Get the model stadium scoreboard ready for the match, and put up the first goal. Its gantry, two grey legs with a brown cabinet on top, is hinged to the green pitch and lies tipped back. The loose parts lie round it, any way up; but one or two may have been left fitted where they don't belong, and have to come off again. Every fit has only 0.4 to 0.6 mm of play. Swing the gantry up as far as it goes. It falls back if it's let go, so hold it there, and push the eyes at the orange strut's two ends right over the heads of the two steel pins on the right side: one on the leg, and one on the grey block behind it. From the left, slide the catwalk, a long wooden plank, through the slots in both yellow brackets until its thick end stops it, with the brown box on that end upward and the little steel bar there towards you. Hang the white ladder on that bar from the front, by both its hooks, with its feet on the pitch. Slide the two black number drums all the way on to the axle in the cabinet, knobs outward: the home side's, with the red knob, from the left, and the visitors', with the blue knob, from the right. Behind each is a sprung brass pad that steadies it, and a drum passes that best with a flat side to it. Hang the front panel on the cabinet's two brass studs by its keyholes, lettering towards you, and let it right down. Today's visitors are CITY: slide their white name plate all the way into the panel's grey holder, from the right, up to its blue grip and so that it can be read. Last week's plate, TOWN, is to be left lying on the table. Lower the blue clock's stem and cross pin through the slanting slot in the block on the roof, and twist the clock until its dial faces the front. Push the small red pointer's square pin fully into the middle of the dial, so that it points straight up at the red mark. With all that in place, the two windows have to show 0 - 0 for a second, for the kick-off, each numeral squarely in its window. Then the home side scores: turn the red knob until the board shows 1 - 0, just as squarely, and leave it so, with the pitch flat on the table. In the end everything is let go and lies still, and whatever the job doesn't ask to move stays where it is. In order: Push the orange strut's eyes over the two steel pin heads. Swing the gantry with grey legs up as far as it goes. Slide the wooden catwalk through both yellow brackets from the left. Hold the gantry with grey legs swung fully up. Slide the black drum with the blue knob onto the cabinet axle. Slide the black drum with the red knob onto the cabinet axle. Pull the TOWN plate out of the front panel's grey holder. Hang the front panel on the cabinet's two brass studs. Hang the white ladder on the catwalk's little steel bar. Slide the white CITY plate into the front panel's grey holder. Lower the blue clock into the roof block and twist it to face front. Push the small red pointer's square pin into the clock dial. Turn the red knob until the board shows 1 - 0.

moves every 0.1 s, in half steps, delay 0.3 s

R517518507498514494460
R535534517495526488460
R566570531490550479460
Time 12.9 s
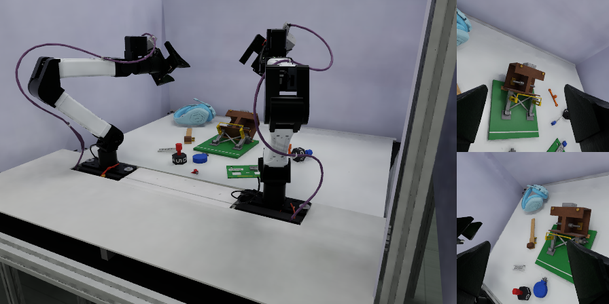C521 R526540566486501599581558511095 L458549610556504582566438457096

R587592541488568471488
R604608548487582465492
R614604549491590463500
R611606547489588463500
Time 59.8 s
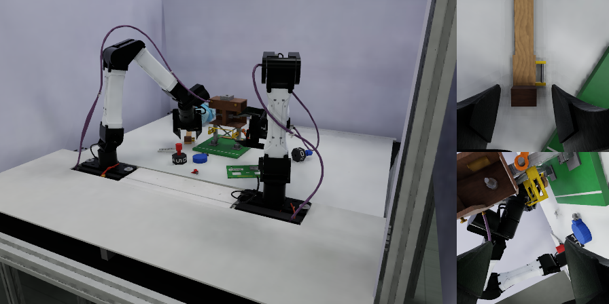C521 R516594571454533582490590458090 L463620621494568573600500509063

L500504494
L498504494
L498504496
L498504496
L496504498
L496504498
L496504498
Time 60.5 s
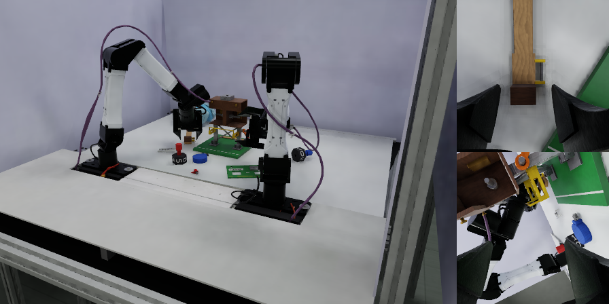C521 R516594571454533583490590458090 L463620621494569572600500508063

hold
L496502500
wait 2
L496504494500504506500
L495504490499506510500
L495504490499506510500
L496500494499504508500
L494500498499504508500
L500500500500500500500
L500500500
hold
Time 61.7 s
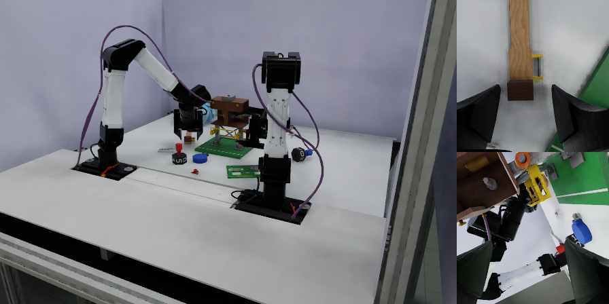C521 R516594571454533583490590458090 L464620620495569572600501507063

hold
hold
hold
hold
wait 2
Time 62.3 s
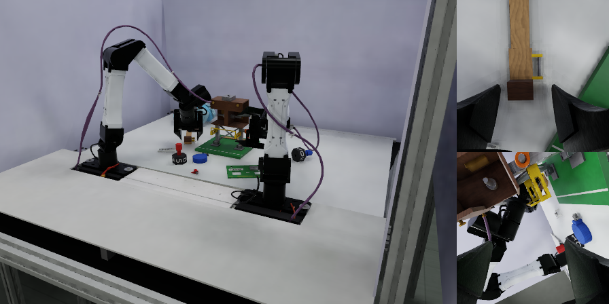C521 R516594571454533583490590458090 L464620619495569572600501507063

hold
hold
hold
hold
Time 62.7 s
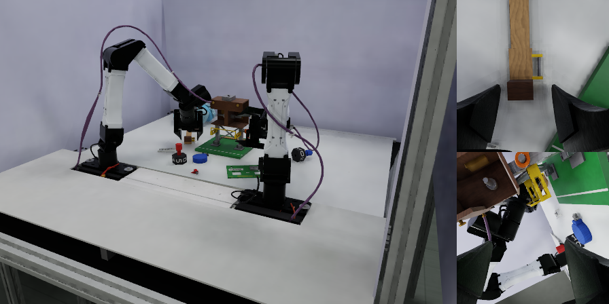C521 R516594571454533583490590458090 L464620619495569572600501507063

hold
L494496496506500498500
L489494489512500499500
L489490491518500497500
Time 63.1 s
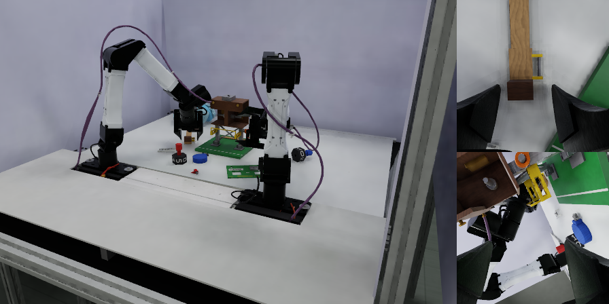C521 R516594571454533583490590458090 L464620619495569572600501507063

L492488495522498496500
L513474519527498486500
L513482535518496479500
L517484541514498479500
L521486544512498477500
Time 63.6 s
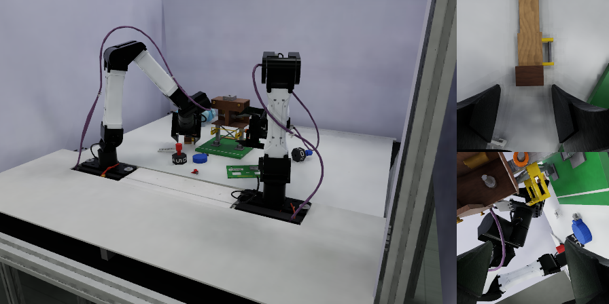C521 R516594571454533583490590458090 L461623615490563577599508506063

L521486544508498477500
L523484542506500476500
L521482538502500476500
L500500500500500500500
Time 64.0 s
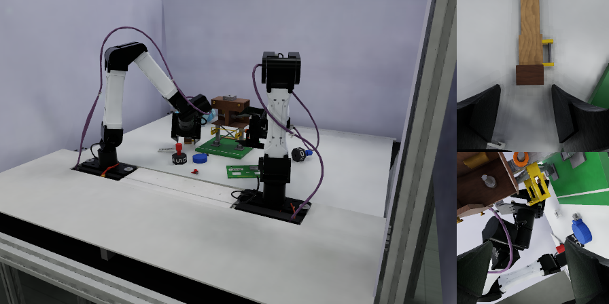C521 R516594571454533583490590458090 L461622615489556582599508507063

L500500500500500500500
hold
L498500506
L497502508487502493500
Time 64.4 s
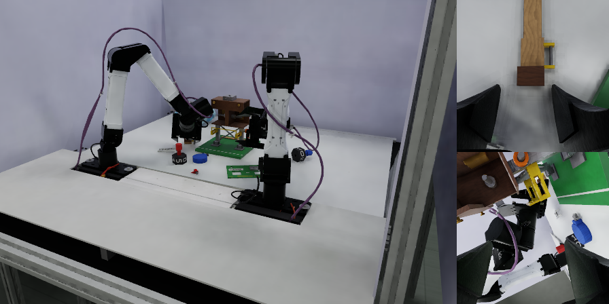C521 R516594571454533583490590458090 L461622615486550586599511510063

L499504508485502491500
L499504510483502491500
L501504510483502491500
L501504510483502491500
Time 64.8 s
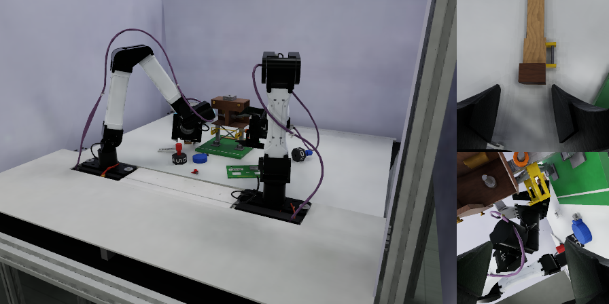C521 R516594571454533583490590458090 L460621614483544588598514512063

L501504510483502491500
L501504510483502491500
L503504510483502489500
L503504510483504489500
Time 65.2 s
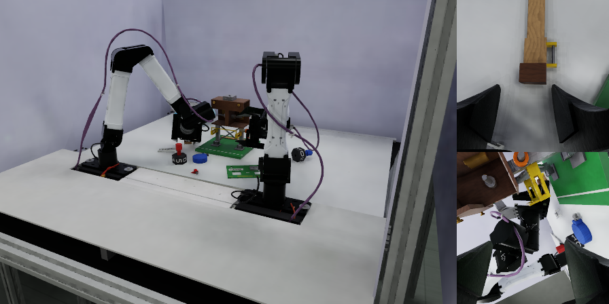C521 R516594571454533583490590458090 L460621614483544588598514512063

L505504510483504489500
L501498508481504490500
L500490506481504492500
L503486508479504490500
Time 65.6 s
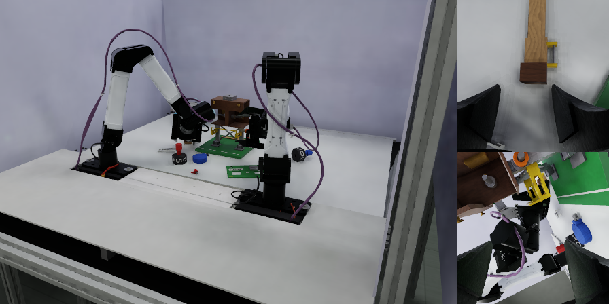C521 R516594571454533583490590458090 L460621614483543588598515512063

L509482511477506486500
L517482513476506478500
L525480516474508472500
L531480518475508466500
L536478523473508460500
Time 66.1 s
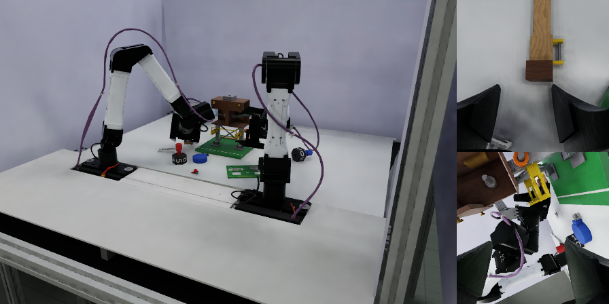C521 R516594571454533583490590458090 L458621613481545587598519511063

L540474525475508458500
L544472526475508456500
L546470526477510456500
L550466528480510454500
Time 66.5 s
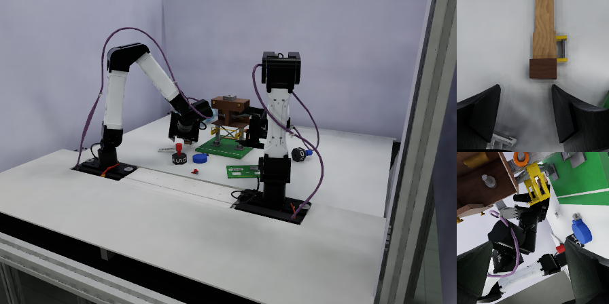C521 R516594571454533583490590458090 L457621613482551584598518510063

L550460530484508455500
L547454534488506455500
L549454534491506457500
L550454532495506459500
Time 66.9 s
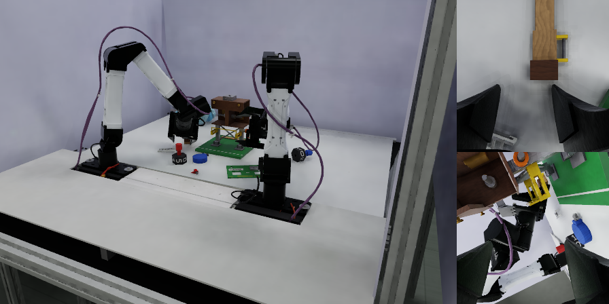C521 R516594571454533583490590458090 L457622613485558580599514509063

L550452532497506462500
L550452532499506462500
L550452532499506462500
L550452532499506462500
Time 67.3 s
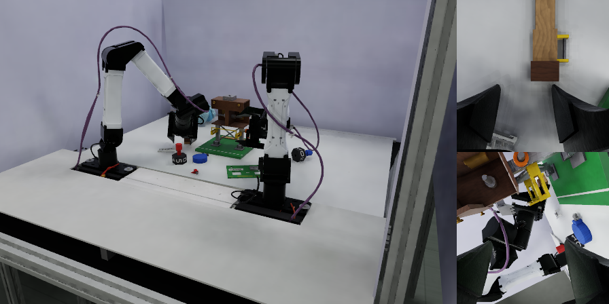C521 R516594571454533583490590458090 L457622613486561578599512509063

L550452532499506462500
L550452532499506462500
L550452532499506462500
L550452532499506462500
L550452532499506462500
L550452532499506462500
L550452532499506462500
L550452532499506462500
L550452532499506462500
L550452532499506462500
L550452532499506462500
L500500500500500500500
hold
L498498504
L502496506493500491500
L503498508487500487500
L503498508487500487500
L503498508487502487500
